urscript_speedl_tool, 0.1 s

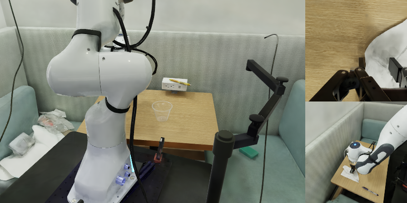R -151 652 1171, 0 100 1, -100 0 7, 44. Camera 679, 0 50 87, 100 0 0

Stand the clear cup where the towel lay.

speedl(in_tool([0.046, -0.057, -0.167, 0.35, 0.09, 0.22]), a=5)
rq_move(145)
